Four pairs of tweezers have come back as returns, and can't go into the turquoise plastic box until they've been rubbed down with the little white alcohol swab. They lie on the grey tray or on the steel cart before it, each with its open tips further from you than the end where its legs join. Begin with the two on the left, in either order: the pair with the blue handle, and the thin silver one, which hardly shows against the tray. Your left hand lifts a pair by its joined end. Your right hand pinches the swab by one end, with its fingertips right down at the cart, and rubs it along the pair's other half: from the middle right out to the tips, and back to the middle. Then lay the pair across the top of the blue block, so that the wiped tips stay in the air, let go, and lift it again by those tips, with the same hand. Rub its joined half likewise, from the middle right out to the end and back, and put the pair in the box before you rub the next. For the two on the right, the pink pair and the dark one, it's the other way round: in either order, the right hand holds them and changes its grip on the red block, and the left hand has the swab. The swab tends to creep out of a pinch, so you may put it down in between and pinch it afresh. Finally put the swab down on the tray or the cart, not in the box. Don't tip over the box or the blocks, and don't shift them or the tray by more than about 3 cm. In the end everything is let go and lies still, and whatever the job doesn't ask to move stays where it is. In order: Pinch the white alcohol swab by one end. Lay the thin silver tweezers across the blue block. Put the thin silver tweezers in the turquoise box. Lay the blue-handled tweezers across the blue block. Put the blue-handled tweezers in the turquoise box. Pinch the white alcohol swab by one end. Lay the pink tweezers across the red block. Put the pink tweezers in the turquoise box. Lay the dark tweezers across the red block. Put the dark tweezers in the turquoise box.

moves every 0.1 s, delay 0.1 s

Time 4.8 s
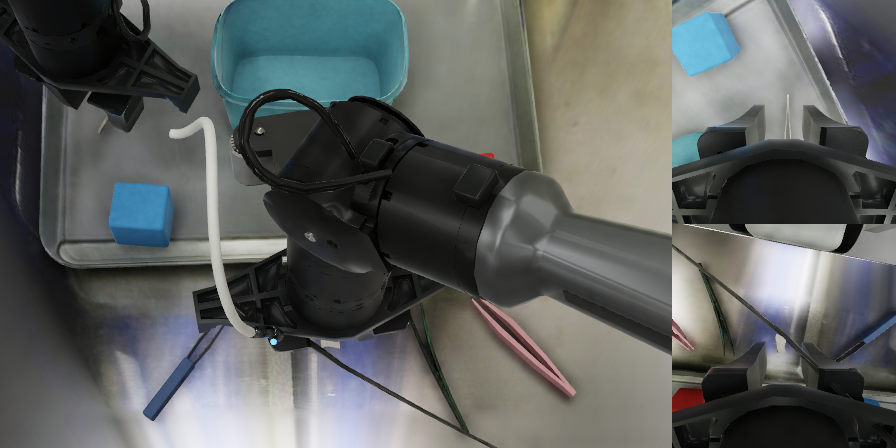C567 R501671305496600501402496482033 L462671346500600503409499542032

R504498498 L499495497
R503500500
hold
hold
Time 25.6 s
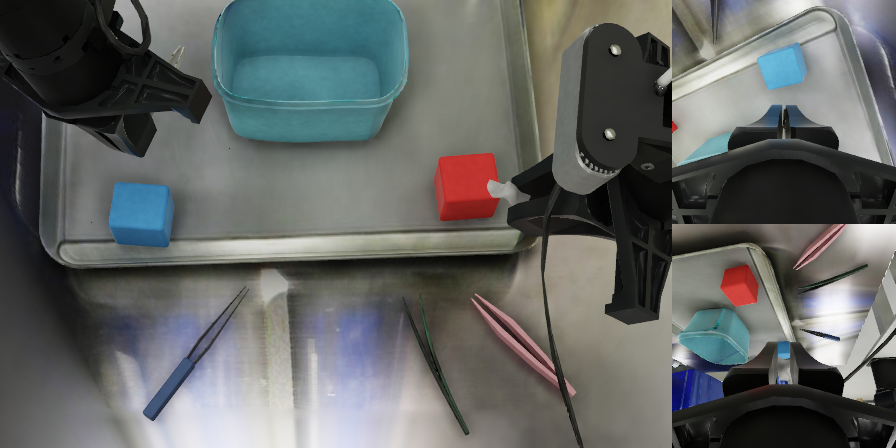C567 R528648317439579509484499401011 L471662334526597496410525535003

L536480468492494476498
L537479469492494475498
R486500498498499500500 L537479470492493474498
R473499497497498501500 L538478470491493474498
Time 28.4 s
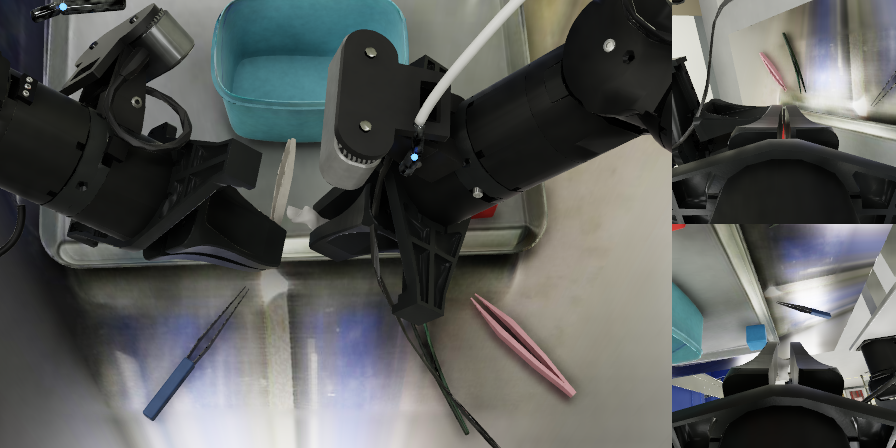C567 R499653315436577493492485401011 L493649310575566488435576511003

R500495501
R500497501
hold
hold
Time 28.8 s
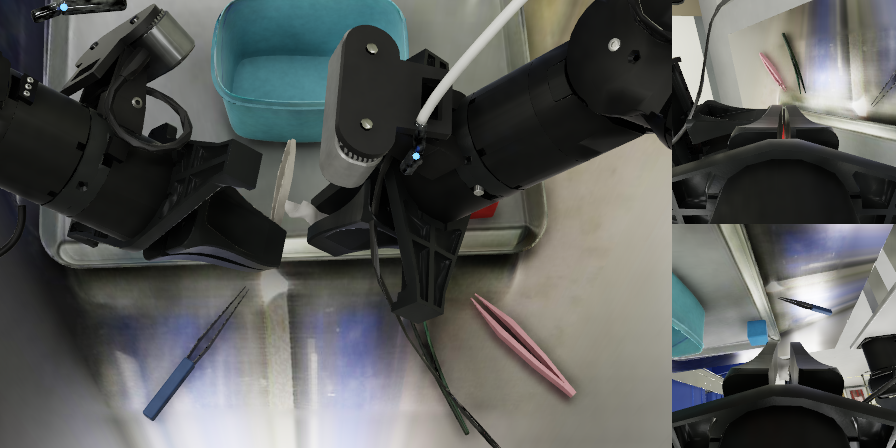C567 R499652315436576495492487401011 L493649310575566488435575511003

hold
R498503501
R495507502
R492509502
R491512503
R493510502
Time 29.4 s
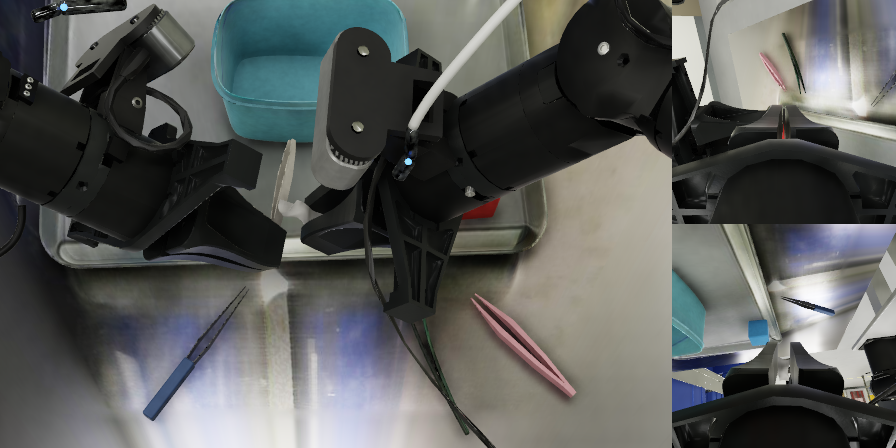C567 R497653316436576495493488401011 L493649310575566488435575511003

R496506501
R497504500
R497504500
R499505506
R501505512
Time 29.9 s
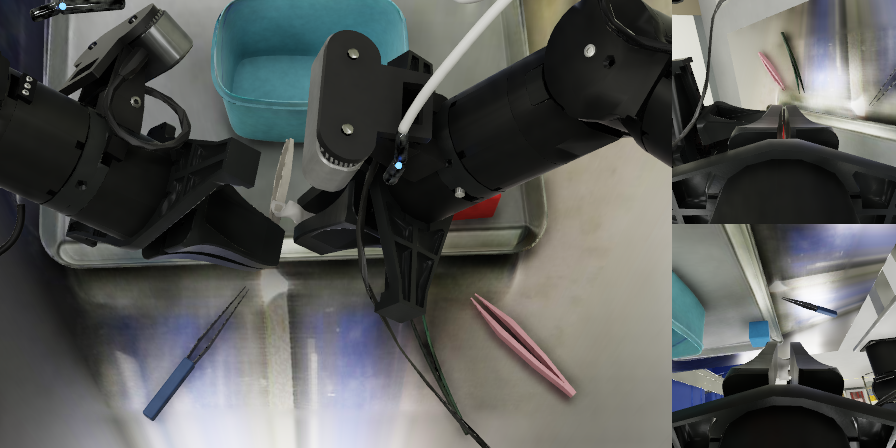C567 R496654316436576496493488401011 L493650311574566488435575510003

R503504516 L501499498
R505504517 L502498497
R505504514 L503498495
R505504512 L503498495
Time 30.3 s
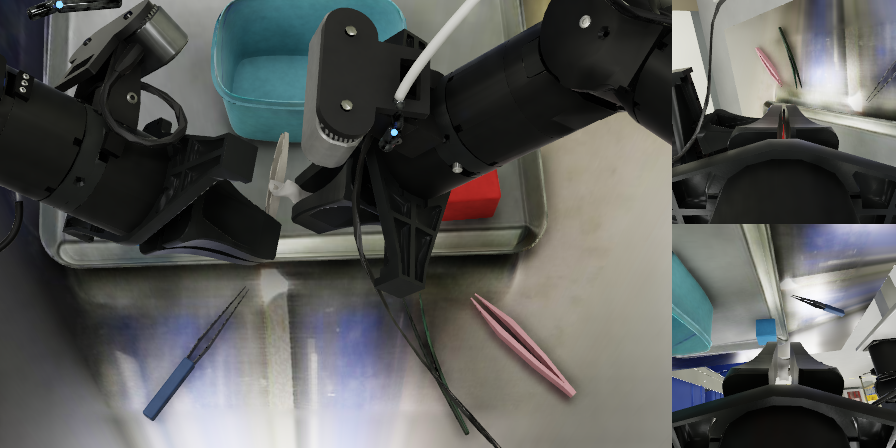C567 R496654320435576495494489401011 L492650312574566490435575510003

R505504510 L502498496
R506505511 L502498496
R506505509 L501498497
R506504509 L501498497
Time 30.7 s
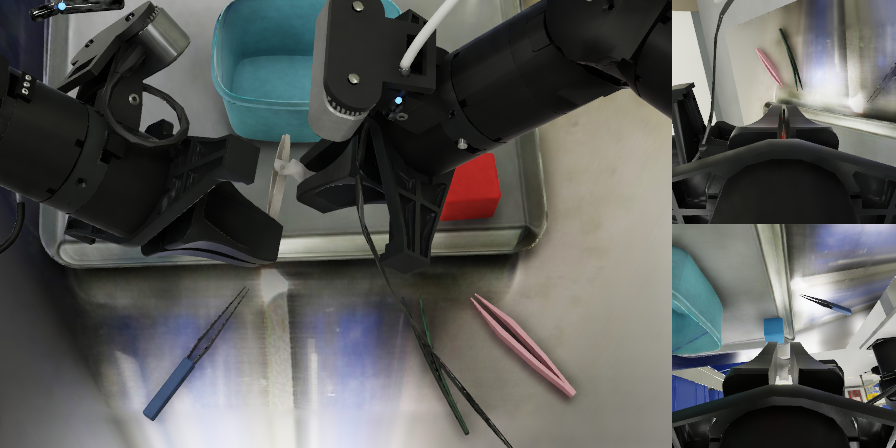C567 R497653324435576495494489401011 L493650311574566489435575510003

R505505508
R505505508
R505505507
R505506503
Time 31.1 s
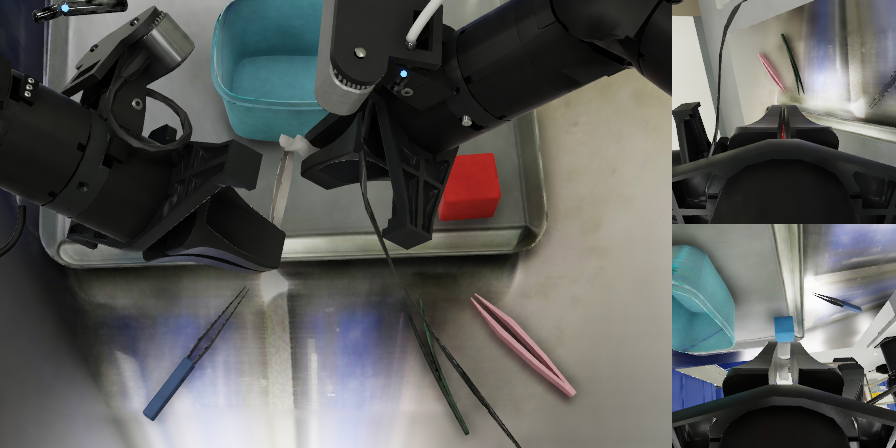C567 R497653327434575497492489401011 L493650310574566487435575510002

R504505499 L499500503
R504505497 L499500503
R504505497 L499500503
R500500500500500500500 L499500503
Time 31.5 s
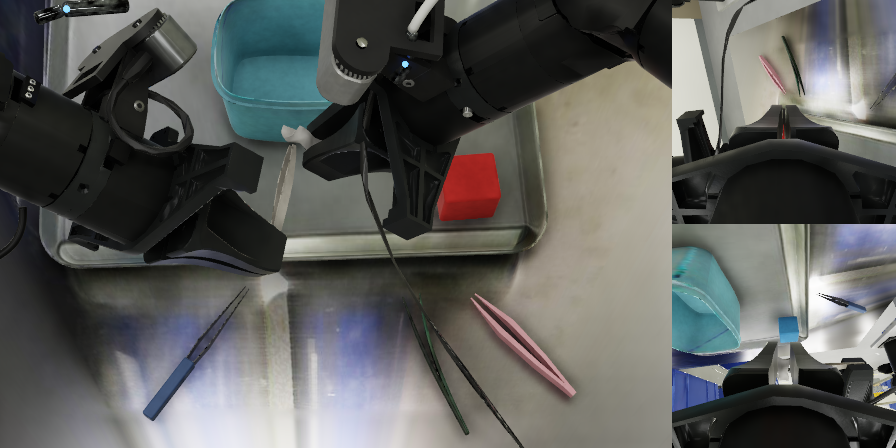C567 R498653329434575497492489401011 L493650310574566487435575510002

L499500503
L499500503
L499500503
L499501503
L499501503
L499501503
L499501502
L499500502
L500500502
L500501502
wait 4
R499501494499499500500
R498501489498499499500
R498501484
R497502479
R496502475497498500500
R496502473497497500500
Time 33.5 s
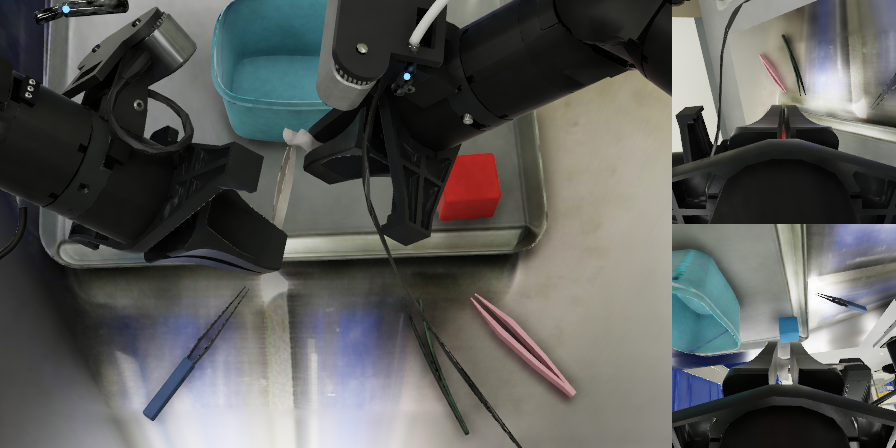C567 R498653327435576499490490401011 L493650310574566488435575510002

R497502480498498500500
R496501483
R496500485 L500499498
R496500485
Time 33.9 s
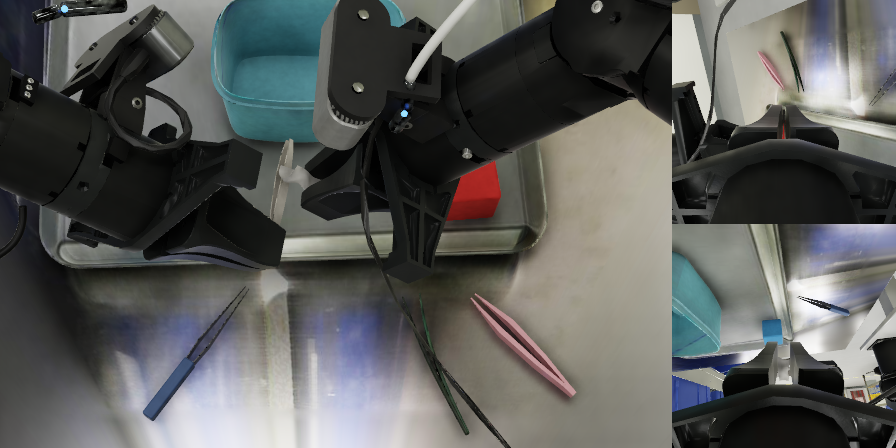C567 R497654322435576496493488401011 L493650311574566489435575510002

R497500489
R497500491
R496499491
R496499490
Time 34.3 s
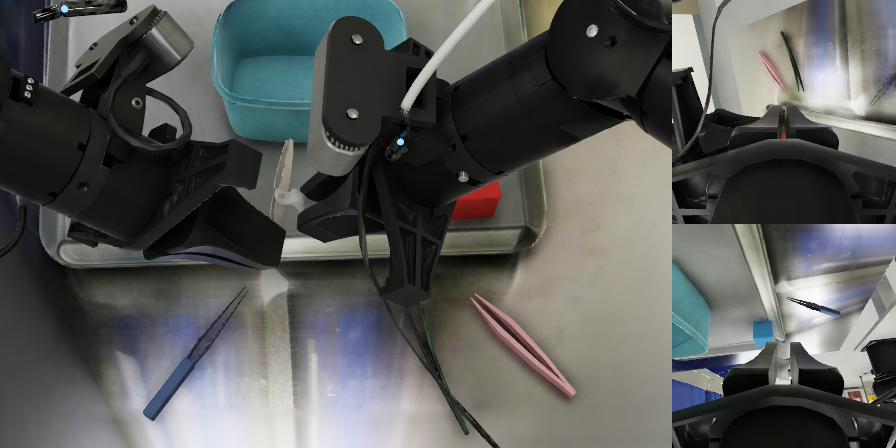C567 R497654318436576495494488401011 L493650311574566489435575510002

R497499491
R497500494
R498499496
R498499498
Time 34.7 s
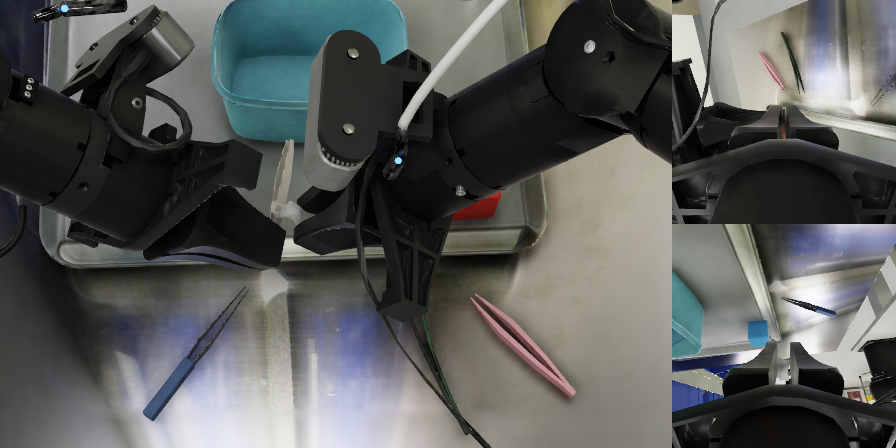C567 R496654316436576495494488401011 L493650311574566488435575510002

R498499498
R500500500500500500500
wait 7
R509493500
R518487501
R530485501 L497502501500500504498
R540486500 L493505503500499508498
R536491499 L492506503500498508498
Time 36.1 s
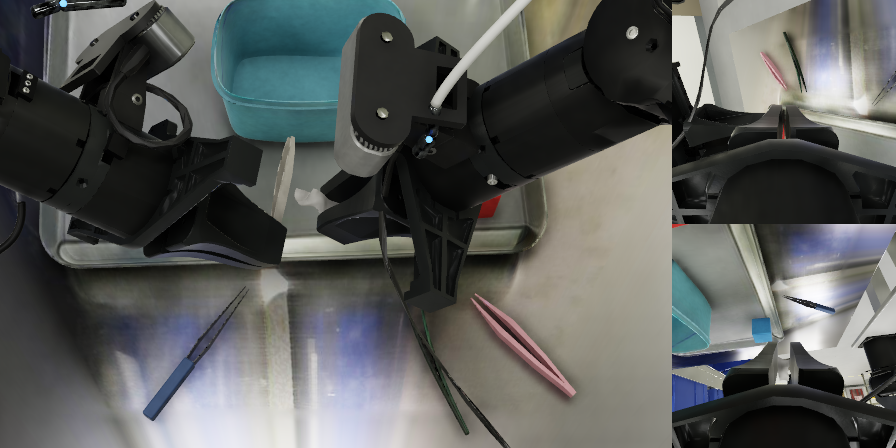C567 R502650317435576496493488401011 L493649311574566488435575511002

R530495497 L487510504501498513498
R525497497 L483513506502497518498
R517499497 L479515509503496522498
R510501496 L476516511504495524498
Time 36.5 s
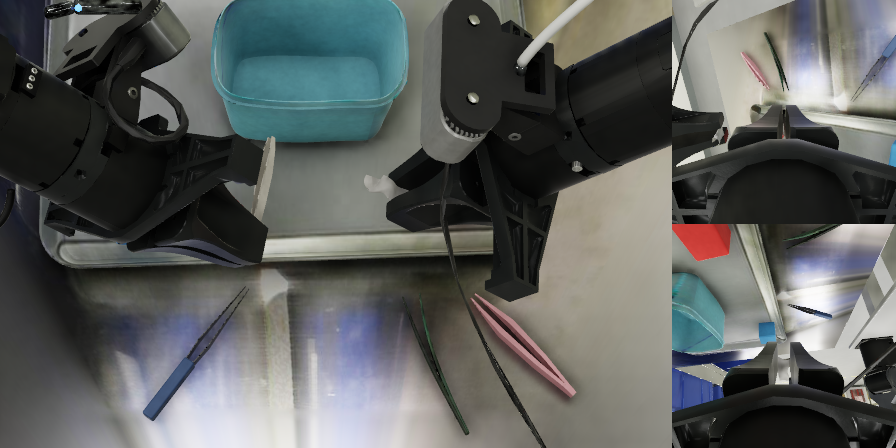C567 R511647318435576497493489401011 L490650311564576489425565510002

R505502496 L475516513504494525498
R504502496 L475516514505494525498
R504502497 L474516514505494525498
R504502497 L474517515505494525498
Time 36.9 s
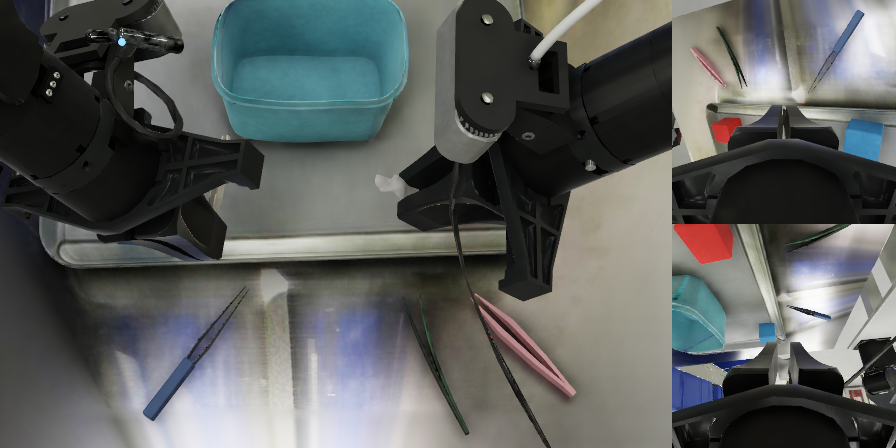C567 R512647317435576497493490401011 L484653313547588492412547509002

R503502497 L473518516505495525498
R502502498 L473520517505495525498
L480516515505496518498
L483516514505497516498
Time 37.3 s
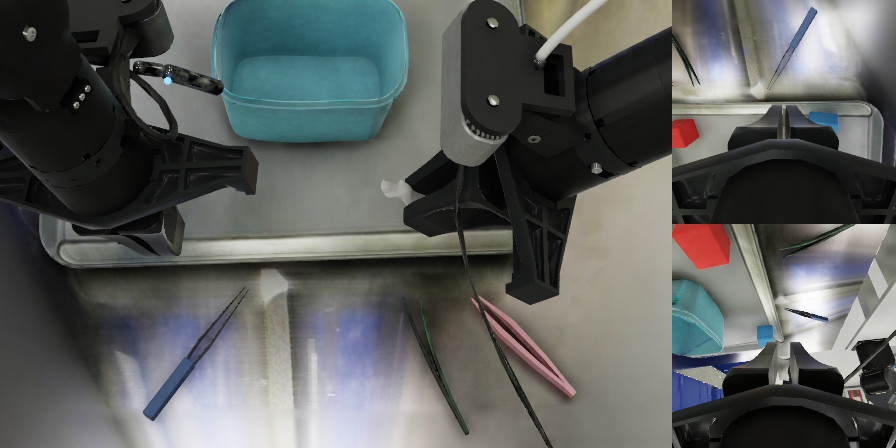C567 R513647317435576495494488401011 L476657315521598495402522505002

L484516514505498515498
L484517514505498514498
L485515514505499513498
L488515513505500510498
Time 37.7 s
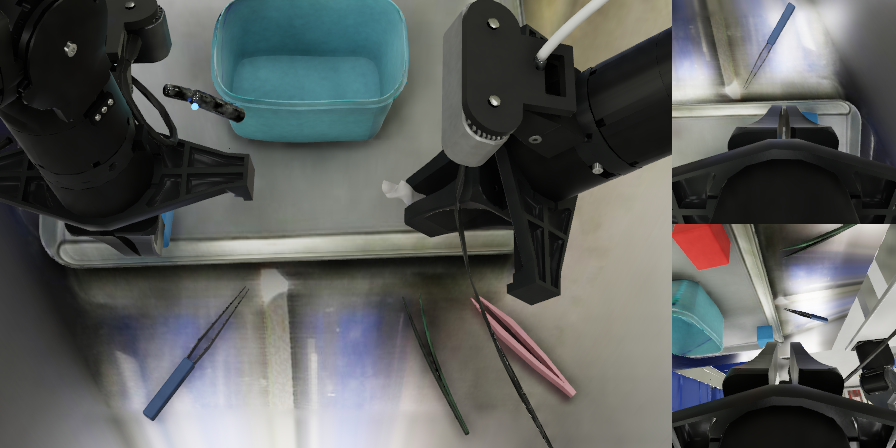C567 R513647317435576495494488401011 L473660316511599496401511502002

L490514512505501508498
L491515512505501507498
L491516512505501507498
L491515512506501507498
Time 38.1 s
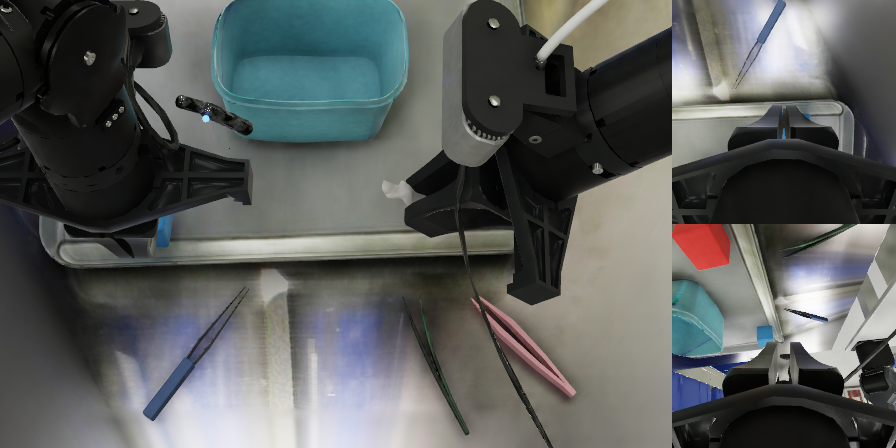C567 R513647317435576495494488401011 L472662317505600496400505501002

L492513511506501506498
L492511510505501505498
L493510511505501504498
L493510511505501504498
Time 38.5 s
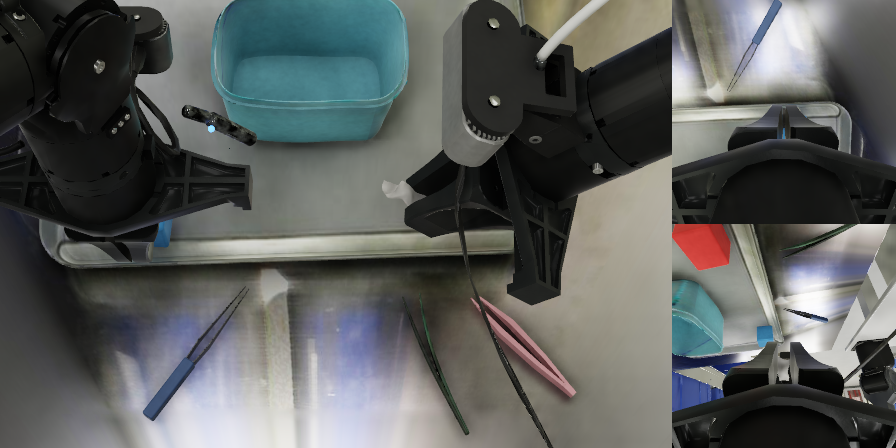C567 R513647317435576495494488401011 L471663317503600496400503501002

L493509511505501504498
L493508509504502504498
L495504506503501503498
L497502503
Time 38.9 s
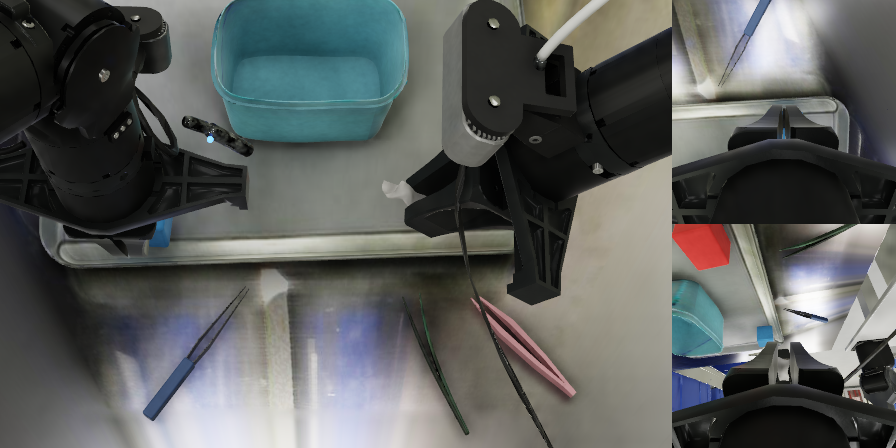C567 R513647317435576495494488401011 L470666319500600499400500502002

hold
hold
hold
hold
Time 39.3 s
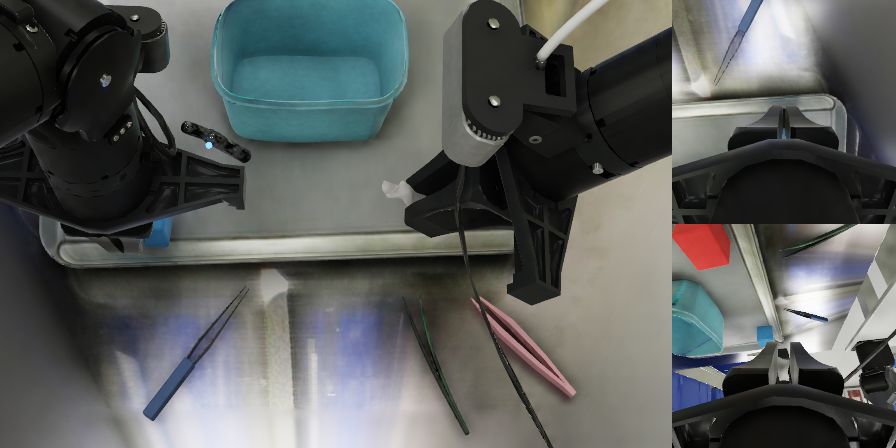C567 R513647317435576495494488401011 L469666319499600500400499502002

L501503500
L501506500
L501509500
L501510500
L500507501
L500503501
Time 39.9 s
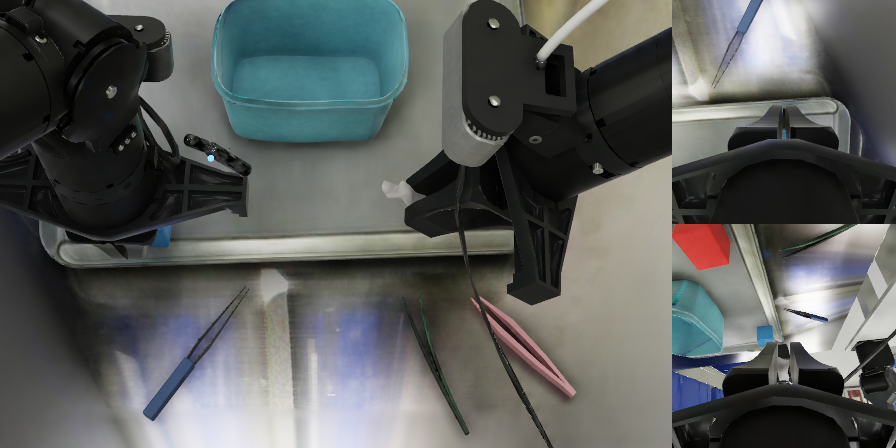C567 R513647317435576495494488401011 L470669319499600500400499502002

L500501500500500500530
L500500500500500500530
L500500500500500500520
hold
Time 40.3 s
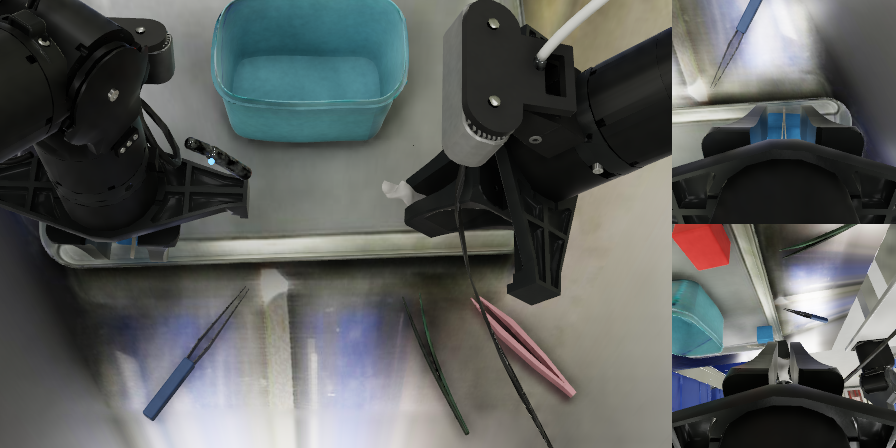C567 R513647317435576495494488401011 L470669319499600500400499502029

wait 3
L500492503501500500500
L500484507502500500500
L500485519505500499500
L500489528506500499500
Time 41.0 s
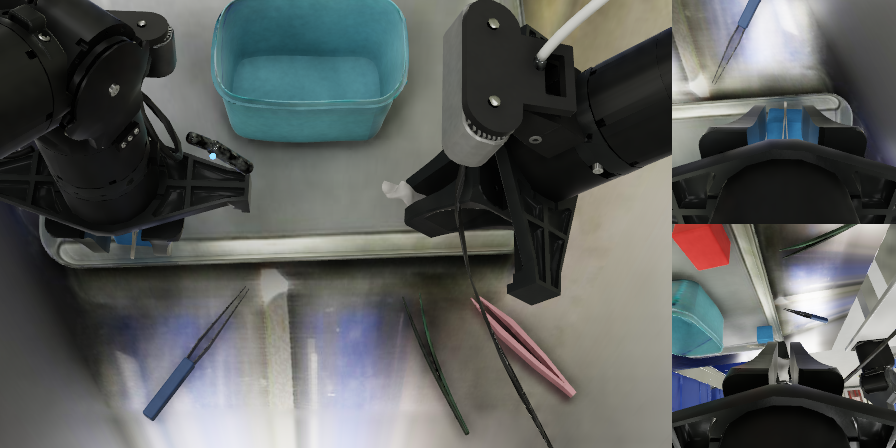C567 R513647317435576495494488401011 L470668321499600502400499502031

L499493525505500500500
L498497524505500500500
L499498522505500500500
L499497522505501500500
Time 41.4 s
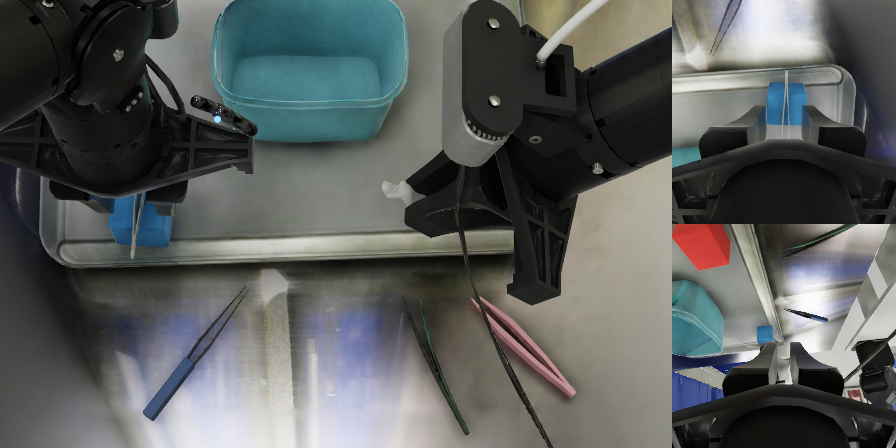C567 R513647317435576495494488401011 L470667327499600506400499502031

L500496521505501499500
L500495519505501499500
L500494515504500499500
L500494514504500499500
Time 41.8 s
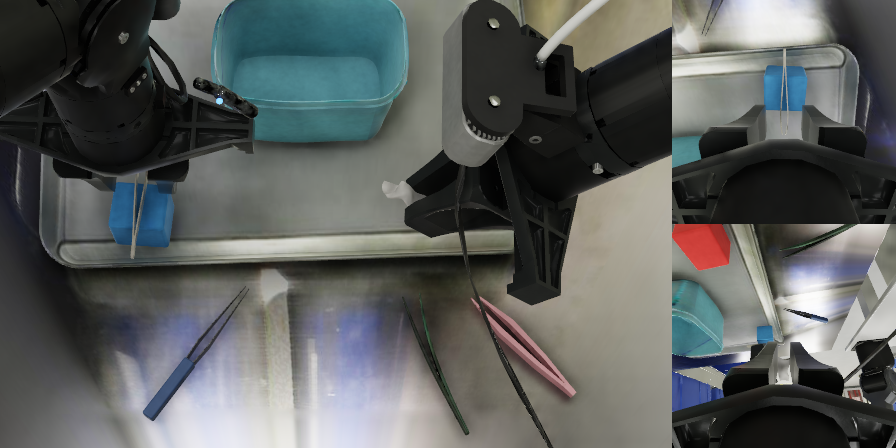C567 R513647317435576495494488401011 L470668331498600508400498502031

L500494514505500499500
L500494515505500499500
L500494516505500499500
L500494514504500499500
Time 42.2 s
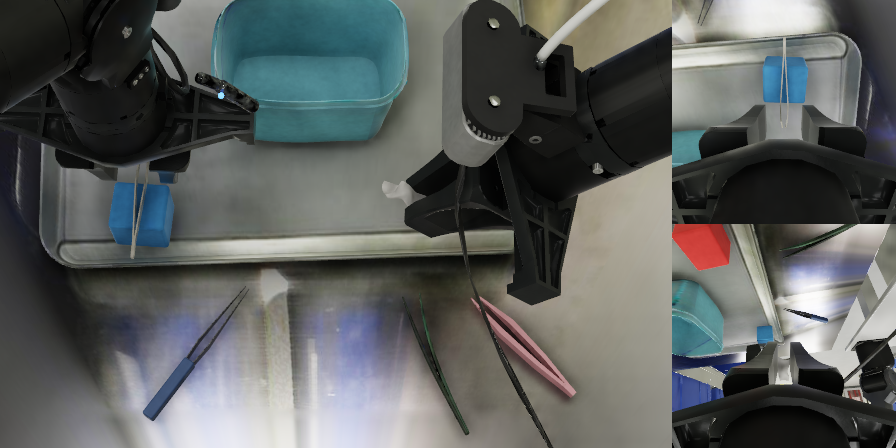C567 R513647317435576495494488401011 L470668334498599510400498502031

L500493511504500499500
L500493509503500498500
L500493508503500498500
L501493508503501498500
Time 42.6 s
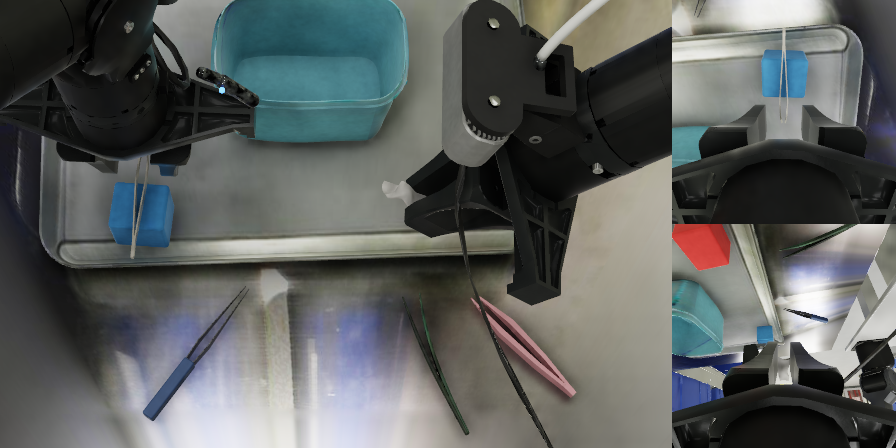C567 R513647317435576495494488401011 L470668335498599511400498502031

L501493507503501498500
L501494506
L501495503
L501496502
